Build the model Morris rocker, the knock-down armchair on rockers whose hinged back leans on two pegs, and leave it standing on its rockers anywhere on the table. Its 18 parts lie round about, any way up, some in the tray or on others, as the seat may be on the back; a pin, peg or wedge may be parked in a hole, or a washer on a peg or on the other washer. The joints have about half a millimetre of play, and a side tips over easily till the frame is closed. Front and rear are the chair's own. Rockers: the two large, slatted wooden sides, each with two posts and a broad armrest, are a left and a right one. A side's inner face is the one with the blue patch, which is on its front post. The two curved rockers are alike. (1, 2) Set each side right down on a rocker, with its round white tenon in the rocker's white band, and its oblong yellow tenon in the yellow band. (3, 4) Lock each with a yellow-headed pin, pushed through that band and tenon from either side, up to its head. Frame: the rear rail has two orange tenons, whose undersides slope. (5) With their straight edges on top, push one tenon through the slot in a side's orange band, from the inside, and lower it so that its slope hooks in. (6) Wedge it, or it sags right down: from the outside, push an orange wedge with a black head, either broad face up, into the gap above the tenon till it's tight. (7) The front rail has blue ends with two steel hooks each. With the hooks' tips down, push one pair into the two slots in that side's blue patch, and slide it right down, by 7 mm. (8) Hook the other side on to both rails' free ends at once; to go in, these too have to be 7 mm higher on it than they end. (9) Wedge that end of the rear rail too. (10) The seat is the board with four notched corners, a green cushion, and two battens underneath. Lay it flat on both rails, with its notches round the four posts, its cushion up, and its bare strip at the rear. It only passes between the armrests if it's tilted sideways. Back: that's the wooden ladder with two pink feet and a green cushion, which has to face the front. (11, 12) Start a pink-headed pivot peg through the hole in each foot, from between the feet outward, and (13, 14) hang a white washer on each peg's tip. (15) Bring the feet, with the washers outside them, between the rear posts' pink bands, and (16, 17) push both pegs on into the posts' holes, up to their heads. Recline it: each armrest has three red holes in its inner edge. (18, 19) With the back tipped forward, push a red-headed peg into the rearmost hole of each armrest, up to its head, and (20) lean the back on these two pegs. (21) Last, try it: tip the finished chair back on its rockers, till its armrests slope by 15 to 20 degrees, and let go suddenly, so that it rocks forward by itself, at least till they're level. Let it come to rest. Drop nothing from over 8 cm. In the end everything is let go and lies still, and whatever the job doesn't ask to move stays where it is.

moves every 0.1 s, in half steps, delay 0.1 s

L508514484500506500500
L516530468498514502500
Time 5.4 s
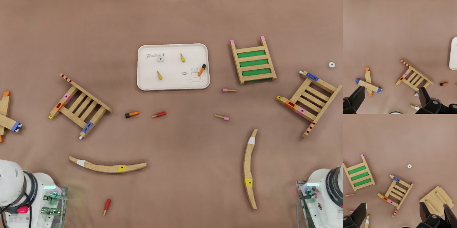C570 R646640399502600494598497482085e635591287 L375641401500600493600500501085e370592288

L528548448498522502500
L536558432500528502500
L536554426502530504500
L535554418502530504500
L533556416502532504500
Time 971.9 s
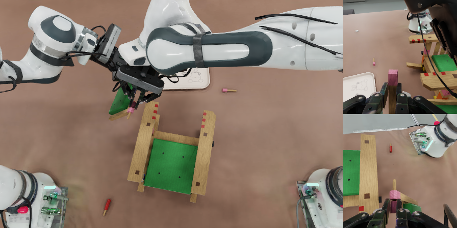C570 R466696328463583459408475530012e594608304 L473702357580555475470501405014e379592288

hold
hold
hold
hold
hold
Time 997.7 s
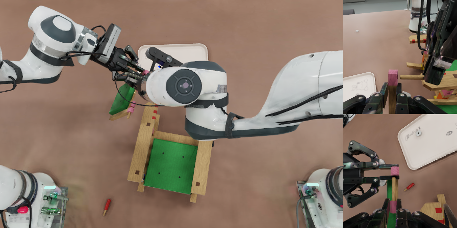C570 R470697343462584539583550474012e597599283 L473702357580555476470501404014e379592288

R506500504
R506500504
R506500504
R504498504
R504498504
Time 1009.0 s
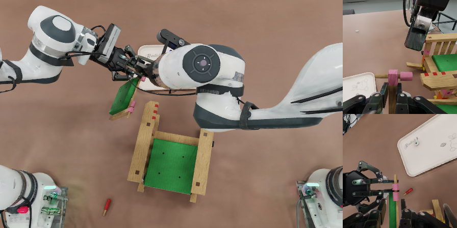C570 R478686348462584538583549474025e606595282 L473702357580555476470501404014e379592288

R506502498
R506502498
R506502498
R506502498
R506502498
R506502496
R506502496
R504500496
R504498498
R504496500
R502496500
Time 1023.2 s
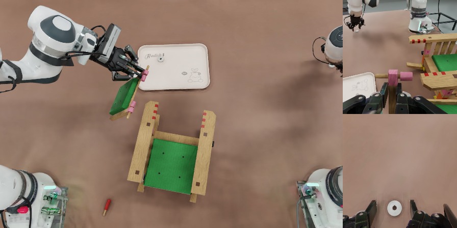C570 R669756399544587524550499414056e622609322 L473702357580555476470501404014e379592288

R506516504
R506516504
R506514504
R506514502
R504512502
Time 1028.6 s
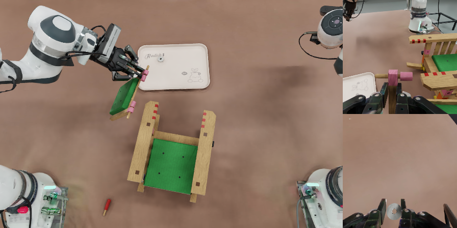C570 R647725402546581537587466465025e630593295 L473702357580555476470501404014e379592288

R406474495478456478490
R404474493478458478490
R430482492482470484490
R428484490482472484490
R426484488480470484490
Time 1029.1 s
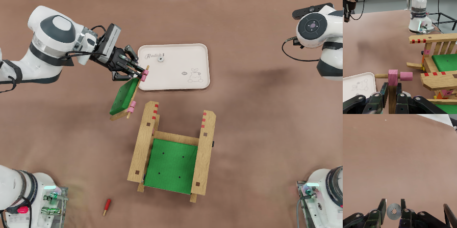C570 R631721402547578542587452491025e628592292 L473702357580555476470501404014e379592288

R432486488482474486490
R420484485482472484490
R414484485482470482490
R418484485482472484490
R414484483482472484490
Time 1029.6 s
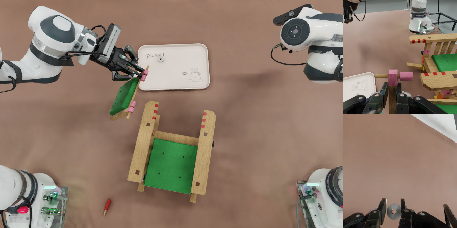C570 R617719400547576545582443511025e626592290 L473702357580555476470501404014e379592288

R410482483482470482490
R416484485484472482490
R412482483484472482490
R408484479482472480490
R412484479482472482490
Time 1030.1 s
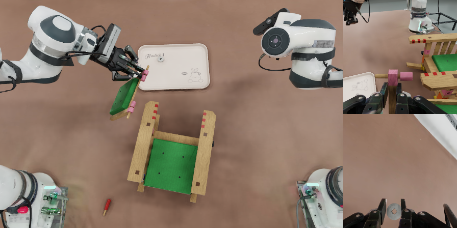C570 R602716396546574550571436530025e624591287 L473702357580555476470501404014e379592288

R408484475482472480490
R406484473482472480490
R412486471484474480490
R408488467484472480490
R406488463482472478490
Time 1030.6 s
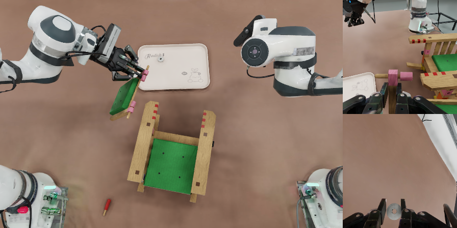C570 R587712391545571555556430545025e621591286 L473702357580555476470501404014e379592288

R410490463482472480490
R408490459482472478490
R406492457482472478490
R408494455482474478490
R406496451482474476490
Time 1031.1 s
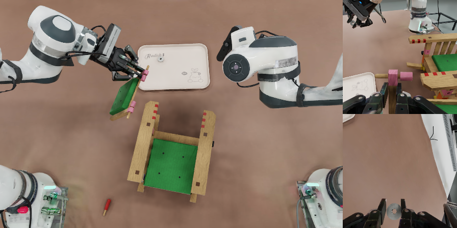C570 R572708384542568560537427557025e618591284 L473702357580555476470501404014e379592288

R406498449482474476490
R406500447482474476490
R404504445482474476490
R404506441480474474490
R404510441480476474490
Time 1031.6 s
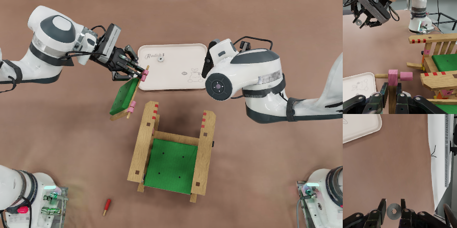C570 R558704375539565566516425564025e616592281 L473702357580555476470501404014e379592288

R404512439482476472490
R402514437482476472490
R402516433482476472490
R424522450482484478490
R426524450482484478490
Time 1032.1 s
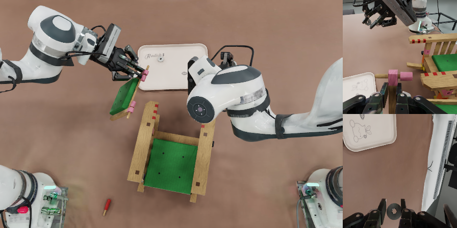C570 R544700364536561570494426567025e612592279 L473702357580555476470501404014e379592288

R424522446482482476490
R414520437482480474490
R428524446482486478490
R424524442482486478490
R420526439482484476490
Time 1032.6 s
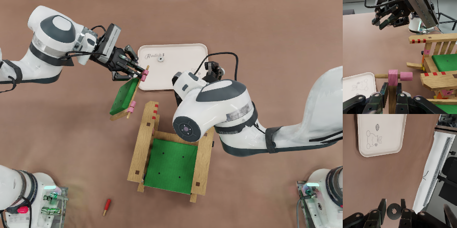C570 R533697357533559574479428567025e608593278 L473702357580555476470501404014e379592288

R412524431482482472490
R426528442482488476490
R424530438482488476490
R420530435482486476490
R412528427482482472490
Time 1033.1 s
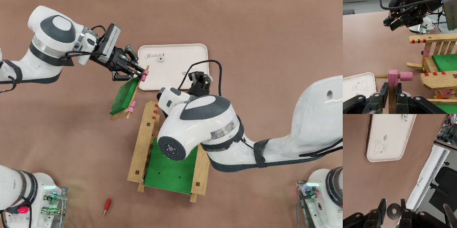C570 R522695348530556577464432564025e603595277 L473702357580555476470501404014e379592288

R428532438484488476490
R426532434484488476490
R424534432482486474490
R416530425482484472490
R430534438482488476490
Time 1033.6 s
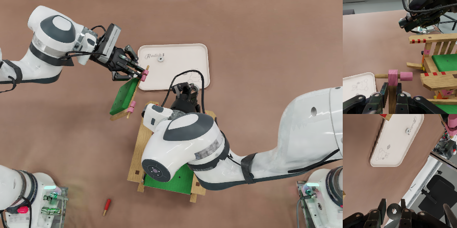C570 R511692339527553580449437559025e597598276 L473702357580555476470501404014e379592288

R428534434484488474490
R426536432484486472490
R418534423484484470490
R430536436484488476490
R428536434486486474490
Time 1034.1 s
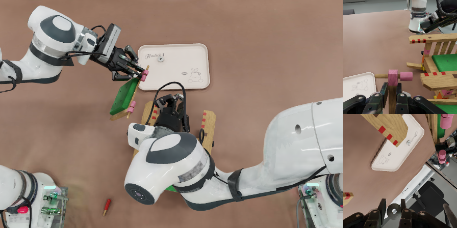C570 R500690329524552582438443554025e591601274 L473702357580555476470501404014e379592288

R424536434486484472490
R416534427486482470490
R428536442488486474490
R424538442490486474490
R418538441490484472490
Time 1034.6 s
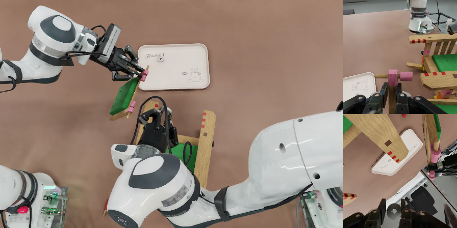C570 R490688319521551584428451548025e584605271 L473702357580555476470501404014e379592288

R408536435492480468490
R424540448492484472490
R416544453492484472490
R410550459492484472490
R402550463492484470490
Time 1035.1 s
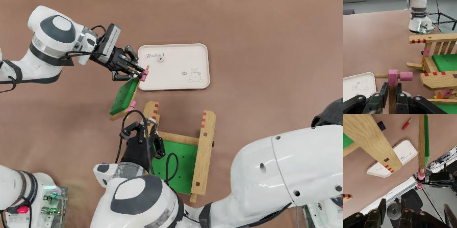C570 R478687311517547586418458539025e577612268 L473702357580555476470501404014e379592288

R398556473492484470490
R402562481490486472490
R412566491490490474490
R438564498490494478490
R452564506492496480490
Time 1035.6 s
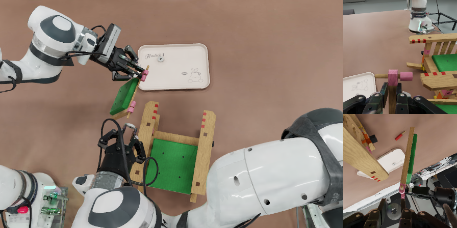C570 R464688308513546588411466531025e568621266 L473702357580555476470501404014e379592288

R462562510492496482490
R470558508492496484490
R480556510492498486490
R488558510492498486490
R490556510492498488490
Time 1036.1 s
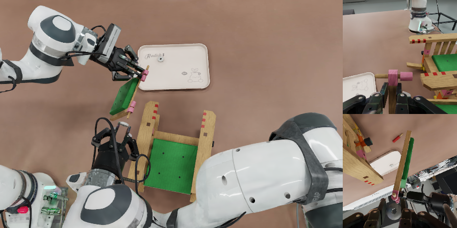C570 R461690311514545588410468530025e565626266 L473702357580555476470501404014e379592288

R492558512492498488490
R492560514490498488490
R492562514490496488490
R492564514490496488490
R494566514490496488490
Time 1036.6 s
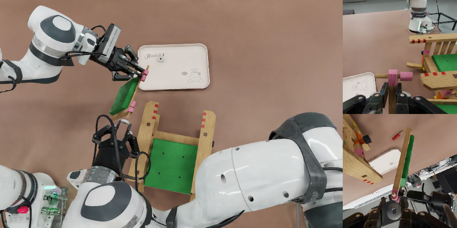C570 R461690313514544588410468531025e565626267 L473702357580555476470501404014e379592288

R492566512490496488490
R492564508488496488490
R492562506488494488490
R492560504488494488490
R492560502488494488490
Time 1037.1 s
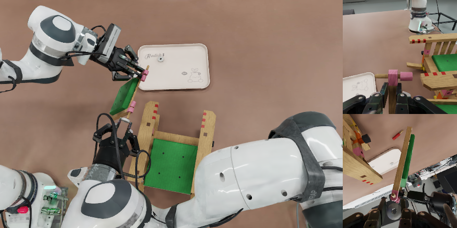C570 R461691314515544588410468531025e564627267 L473702357580555476470501404014e379592288

R492560502490496488490
R494554502490498490490
R496542500492500494490
R496522496492500498490
R496504494
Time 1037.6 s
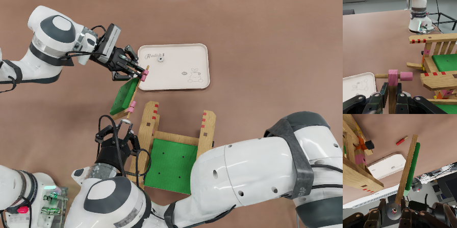C570 R461699315515546588408474529025e563629268 L473702357580555476470501404014e379592288

R496494492
R498492494
R502496496
R506502498
R508504498
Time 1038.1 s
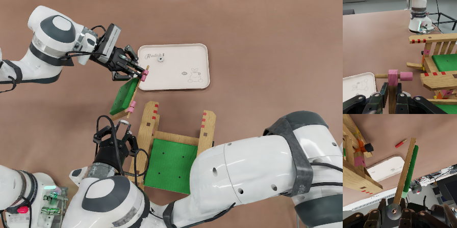C570 R460698314514548587408474529025e563629269 L473702357580555476470501404014e379592288

R506502500
R506500500
R506500502
R504500502
R504498502
R504498502
hold
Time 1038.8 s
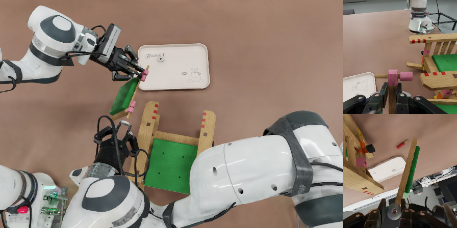C570 R460698314515548586408475530025e563629269 L473702357580555476470501404014e379592288

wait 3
R502500502
R502500504
R502500506
R502500508502498498490
R504500508
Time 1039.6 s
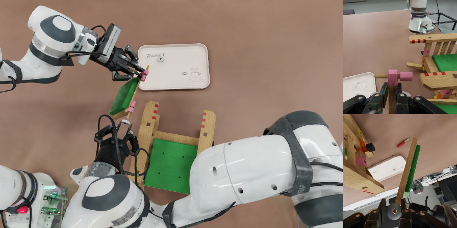C570 R460698315516548586408474531025e563630269 L473702357580555476470501404014e379592288

R504500508
R504500508
R502500508
R502498508
R502498508
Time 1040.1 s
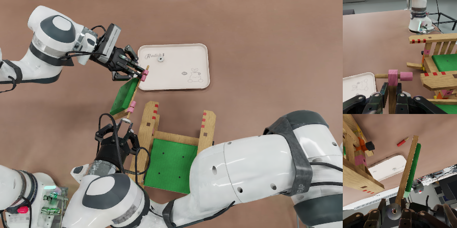C570 R461698316516547587408475531025e563630269 L473702357580555476470501404014e379592288

R502498508
R502498508
R502496508
R502496506
R500496506
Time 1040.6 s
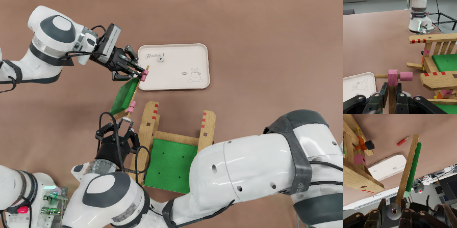C570 R461698317517547587408475531025e563629269 L473702357580555476470501404014e379592288

R500496506
R498498506
R498498506
R498498504
R500500504
hold
R502498504
R502498504
R504496504
R502496504
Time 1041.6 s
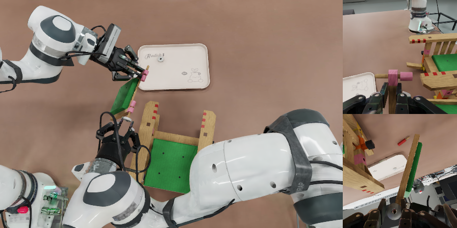C570 R461699317517547587408475531025e563629270 L473702357580555476470501405014e379592288

R502494506
R502494506
R500492506
R500492506
R498492506
R498490506
R498490506
R500490506
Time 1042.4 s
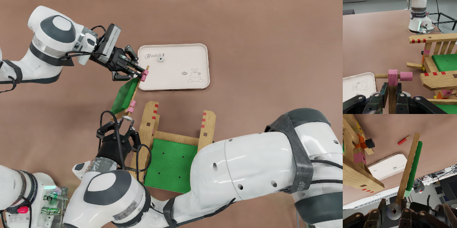C570 R462698318517547586408476531025e563629270 L473702357580555476470501405014e379592288

R500492506
R500492508
R500492508
R500492508
R500492508
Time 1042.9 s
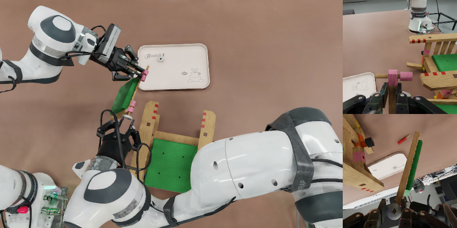C570 R462698319517547586408476531025e563628270 L473702357580555476470501405014e379592288

R500492508
R500494508
R500494506
R500492504
R498492502
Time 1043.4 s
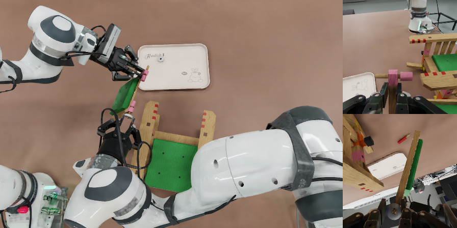C570 R462698320517548586408476531025e564628271 L473702357580555476470501405014e379592288

R498492502
R498492502
R498492502
R500494502
R500494502
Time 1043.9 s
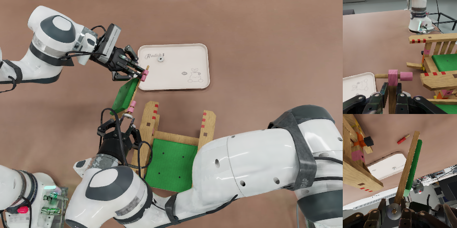C570 R462698319515548586408475530025e564627271 L473702357580555476470501405014e379592288

R500494504
R498494504
R498494502
R498494502
R498496502
R498496502
R498496502
